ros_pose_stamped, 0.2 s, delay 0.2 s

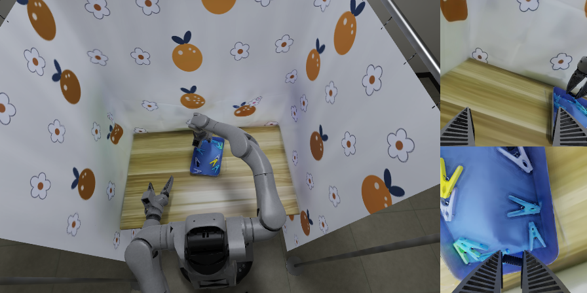R 636 -1 62, 26 -10 -96, 45 89 3, 28. L 345 253 153, 92 -3 -40, 11 -95 31, 119. Camera -146 -44 1385, 48 -3 -88, -8 -100 -1
right_pose: {position: {x: 0.6364, y: -0.0015, z: 0.0616}, orientation: {x: 0.232, y: 0.962, z: -0.019, w: 0.139}}
right_gripper: {position: 0.0281}
left_pose: {position: {x: 0.3454, y: 0.2526, z: 0.1530}, orientation: {x: 0.827, y: 0.130, z: 0.537, w: 0.101}}
left_gripper: {position: 0.1190}

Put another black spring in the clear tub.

right_pose: {position: {x: 0.6383, y: 0.0006, z: 0.0714}, orientation: {x: 0.235, y: 0.962, z: -0.016, w: 0.140}}
right_gripper: {position: 0.0233}
